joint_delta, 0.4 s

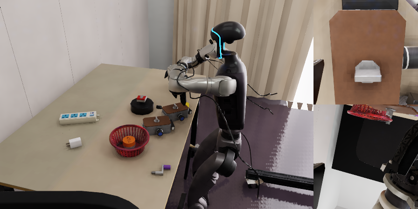R joints -80 -68 117 26 -87 52 -61, 304 -105 146, 16 95 -26, -97 11 -21, 81. L joints -97 40 -79 -13 -22 33 -74, 226 8 97, -16 -15 -97, -72 70 1, 81. Camera -97 1120 756, 32 -80 -51, -93 -37 0

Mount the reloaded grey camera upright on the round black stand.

R500500500500500500500501 L526484490516507487522501
